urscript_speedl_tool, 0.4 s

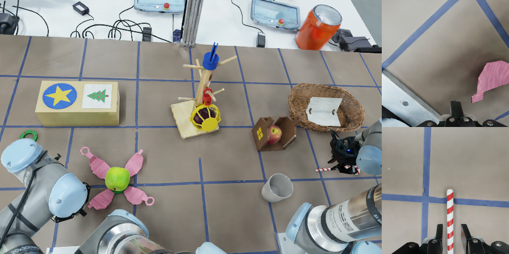R 686 904 406, 0 100 0, -14 0 99, 25. L -205 863 188, 25 96 -17, 57 0 82, 0. Camera 954, 12 86 50, 99 -14 0

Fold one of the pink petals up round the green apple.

speedl(in_tool([0.000, 0.000, 0.000, 0.00, 0.00, 0.00]), a=5) # right
rq_move(180) # right
speedl(in_tool([0.017, 0.008, 0.049, 0.00, 0.01, 0.00]), a=5) # left
rq_move(255) # left
